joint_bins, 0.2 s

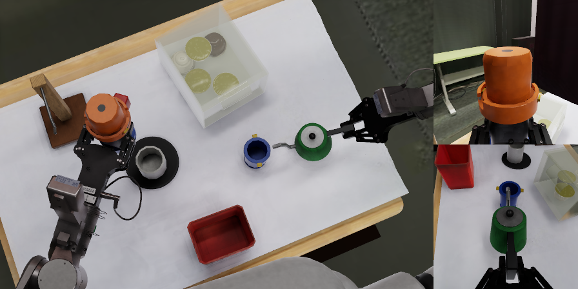R joints 31 78 -78 -71 40 -37 50, 299 -352 102, 16 74 -66, 98 -17 4, 15. L joints 1 44 45 -107 -29 -15 6, 429 57 261, 77 -64 0, -64 -77 0, 48. Camera 97 9 1214, 24 -10 -97, -39 -92 0

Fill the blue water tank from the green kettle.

111 129 121 138 143 105 114 0 128 128 128 128 128 128 128 122
